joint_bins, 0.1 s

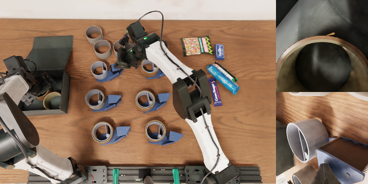R joints 30 150 131 -47 -41 35, 453 126 64, -6 71 -70, 3 -70 -72, 0. L joints 28 110 67 -28 -5 -15, 349 460 35, 23 24 -94, 71 -71 -1, 95. Camera 77 38 777, 33 -1 -94, -1 -100 1

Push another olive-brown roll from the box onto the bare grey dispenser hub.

128 128 129 126 128 128 0 128 128 128 128 128 128 254
